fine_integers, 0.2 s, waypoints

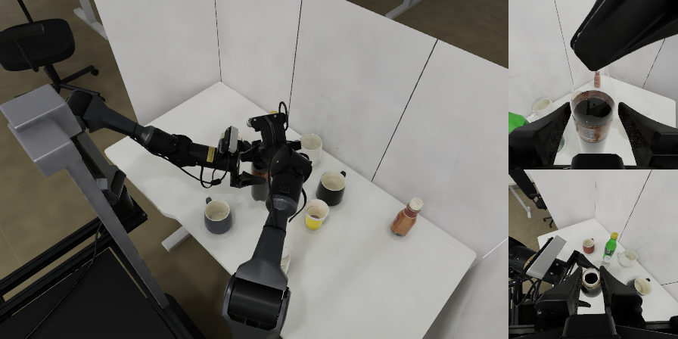R 328 14 361, 34 74 -58, 91 -42 -1, 28. L 325 12 272, 70 -66 -28, -69 -72 -2, 79. Camera -75 -410 1010, 41 46 -79, 75 -66 0
32796,1395,36085,-20462,-12988,-10438,2828,32463,1205,27168,20475,-8375,15557,7895

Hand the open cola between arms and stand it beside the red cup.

32789,1394,36079,-20467,-12977,-10428,2518,32628,1229,27270,20504,-8451,15645,7271
